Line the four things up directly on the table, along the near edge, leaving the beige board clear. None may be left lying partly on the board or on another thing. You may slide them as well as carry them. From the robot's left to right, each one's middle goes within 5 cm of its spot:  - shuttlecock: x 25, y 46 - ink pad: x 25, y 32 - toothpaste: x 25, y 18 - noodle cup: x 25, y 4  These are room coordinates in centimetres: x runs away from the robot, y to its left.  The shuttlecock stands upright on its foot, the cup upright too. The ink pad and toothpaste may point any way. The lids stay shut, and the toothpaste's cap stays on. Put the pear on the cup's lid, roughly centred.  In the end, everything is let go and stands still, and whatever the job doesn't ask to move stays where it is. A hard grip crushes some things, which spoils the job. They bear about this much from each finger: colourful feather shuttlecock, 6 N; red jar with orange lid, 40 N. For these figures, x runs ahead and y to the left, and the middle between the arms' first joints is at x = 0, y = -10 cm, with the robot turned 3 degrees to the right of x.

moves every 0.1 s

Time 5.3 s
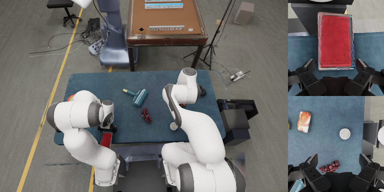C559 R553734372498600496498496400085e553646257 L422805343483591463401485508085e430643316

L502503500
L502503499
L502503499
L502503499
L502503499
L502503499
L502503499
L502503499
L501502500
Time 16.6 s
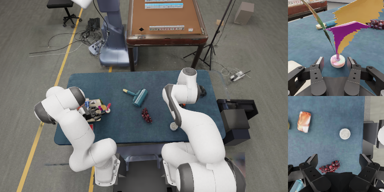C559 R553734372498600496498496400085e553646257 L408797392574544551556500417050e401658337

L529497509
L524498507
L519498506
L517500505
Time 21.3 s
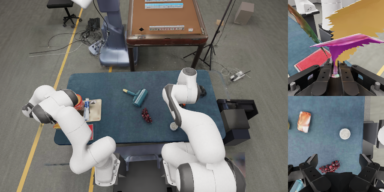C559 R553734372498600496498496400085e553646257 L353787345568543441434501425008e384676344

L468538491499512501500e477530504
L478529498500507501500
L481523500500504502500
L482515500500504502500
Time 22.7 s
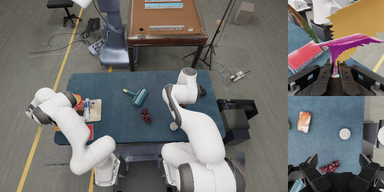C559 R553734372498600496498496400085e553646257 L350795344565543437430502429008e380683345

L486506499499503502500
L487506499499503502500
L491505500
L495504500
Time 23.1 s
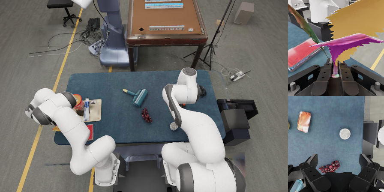C559 R553734372498600496498496400085e553646257 L347796343563543435428501431008e379684345

L498502500
hold
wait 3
L500502500
L501503500
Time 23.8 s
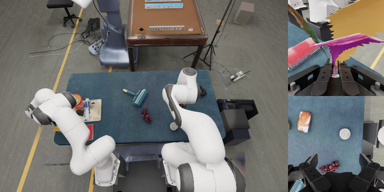C559 R553734372498600496498496400085e553646257 L346797343562543435427501431008e378685345

L502505500
L503506500
L503505500
L503504500e496499496
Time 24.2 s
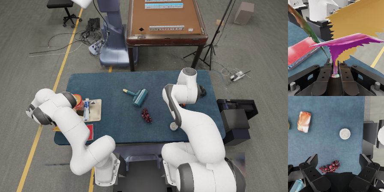C559 R553734372498600496498496400085e553646257 L347798343562543435427501431008e378685345

L502502500e496498496
hold
hold
hold
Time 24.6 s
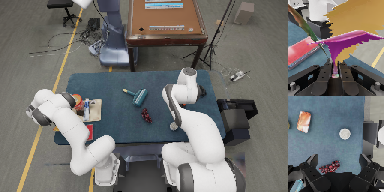C559 R553734372498600496498496400085e553646257 L347799343562543434427501431008e377686344

hold
hold
hold
L501499500501499500540
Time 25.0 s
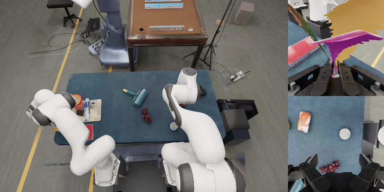C559 R553734372498600496498496400085e553646257 L347799343562543435427500431009e377686344

L501499500501500500540
L501499500501500500540
L501499499500500500529
L502498499500500500518
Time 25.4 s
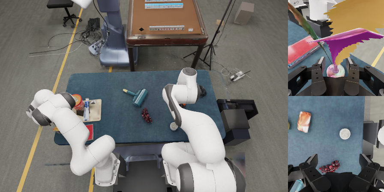C559 R553734372498600496498496400085e553646257 L347799344562543435427500431047e377686344

L501498499500500500506
L501498499
L501498499
L501498499
L501498499
L501498499
L501498499
L502498499
L494491507500500500510
L487484515500500500510
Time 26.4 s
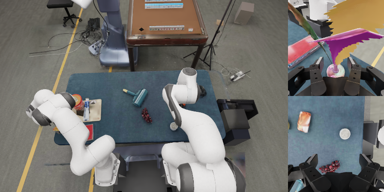C559 R553734372498600496498496400085e553646257 L346799344562544435427500431055e377686344

L479476524500500500520
L472470531500499499511
L470469535500498499525
L469473536500497499515
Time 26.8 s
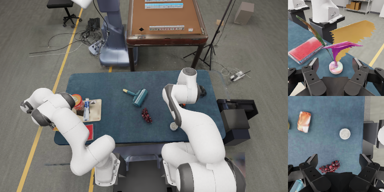C559 R553734372498600496498496400085e553646257 L339789352562545436428500431076e376686344

L474476542501488501514
L480479548502479502500e474534493
L488479555504467503500e473524486
L492478558506460504500
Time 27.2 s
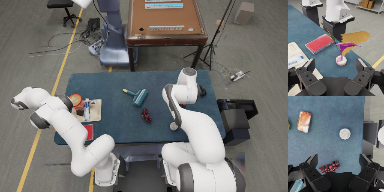C559 R553734372498600496498496400085e553646257 L333780364570550450443497418085e372690341

L494477558507457506500
L496475556506457507500
L504476552505457508500
L511478548504456509500
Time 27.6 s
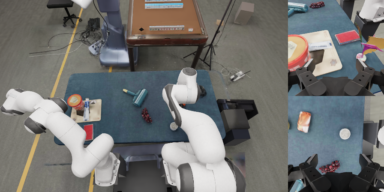C559 R553734372498600496498496400085e553646257 L329774380579560486484498401085e369686335

L522484537502456509500
L531489527501455509500
L538493519500455509500
L542495515499454509500
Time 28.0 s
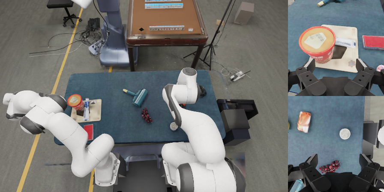C559 R553734372498600496498496400085e553646257 L331772391570569519527499404085e379669330

L544495512497454509500
L543495511496454508500
L544494507495454508500
L544494504495454507500
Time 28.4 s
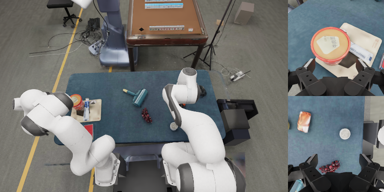C559 R553734372498600496498496400085e553646257 L339772396551577539562499422085e393654324

L549494495494454506500
L553494488493454505500
L558495481492454504500
L561495477492455503500
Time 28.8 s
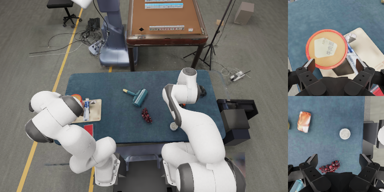C559 R553734372498600496498496400085e553646257 L353772396520585549593500463085e411644312

L562496474492456502500
L561498473492457500500
L547512477494466499500
L534525481497475499500
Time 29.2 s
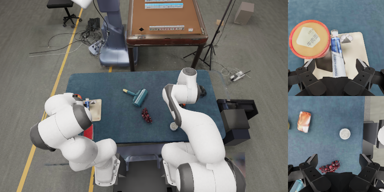C559 R553734372498600496498496400085e553646257 L370772391499589545600500502085e421640304

L518536486498485498500
L506542491498492499500
L499534496497496499500
L495524501498498500500
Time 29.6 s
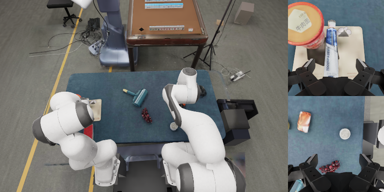C559 R553734372498600496498496400085e553646257 L374781387497590544599499510085e421641308

L494514506
L494508506
L495506505
L496505504
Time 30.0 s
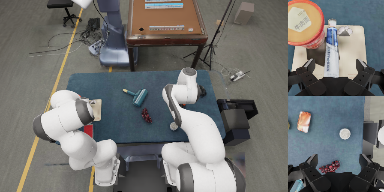C559 R553734372498600496498496400085e553646257 L374782388496590544599499510085e420641311

L496506503
L496506503
L495516507500499500485
L493525511500499500485
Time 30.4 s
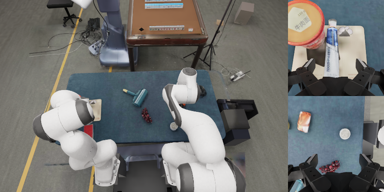C559 R553734372498600496498496400085e553646257 L374782388496590544599499511084e420641311

L492536515500499500486
L491542517
L491540517
L491537515
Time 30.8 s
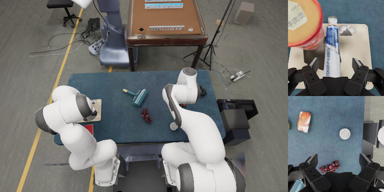C559 R553734372498600496498496400085e553646257 L373789390496590544599499511070e417645320

L492532513
L492523510
L492519508
L493517507
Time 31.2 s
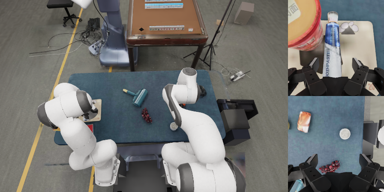C559 R553734372498600496498496400085e553646257 L372796392496590543599499511070e414648327

L494516506
L494516506
L494517506
L494518506
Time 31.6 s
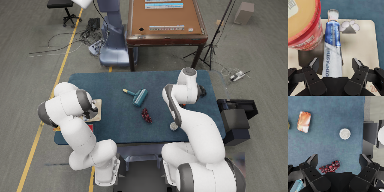C559 R553734372498600496498496400085e553646257 L372798392497590543599499511070e413650329

L495516506
L495513505
L495510505
L495508506
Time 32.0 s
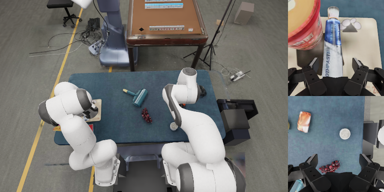C559 R553734372498600496498496400085e553646257 L372800392497590543599498511070e412651331

L495507506
L496507506
L496507505
L496507505
L496507505
L496507505
L496507505
L496507505
L496507504
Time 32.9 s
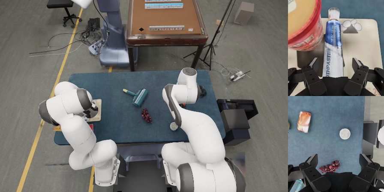C559 R553734372498600496498496400085e553646257 L371801393496590544599499511070e412651332

L497506503
L498504502
L499502501
hold
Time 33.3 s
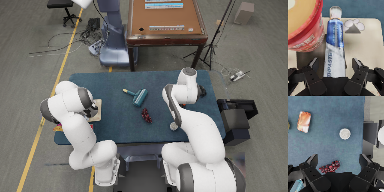C559 R553734372498600496498496400085e553646257 L371803394496590544599499511070e412653334

L501498499
L501497499
L502497499
L502497499
L502497499
L501497499
L501497499500500500460
